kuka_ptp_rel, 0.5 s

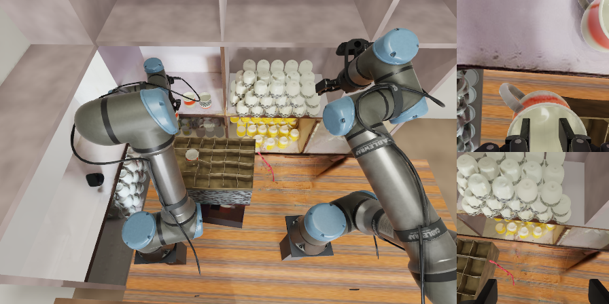R joints -72 -54 -112 -78 83 14, 378 -357 419, 48 1 -88, 3 -100 1, 88. L joints -79 -113 -102 -52 90 11, 614 286 75, 7 -1 -100, 0 -100 1, 31. Camera -199 0 1020, 51 0 -86, -4 -100 -2

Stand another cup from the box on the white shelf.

L: PTP_REL {A1 -1.90, A2 -11.85, A3 18.30, A4 -6.54, A5 0.34, A6 -1.88}
L: GRIP(50.3)
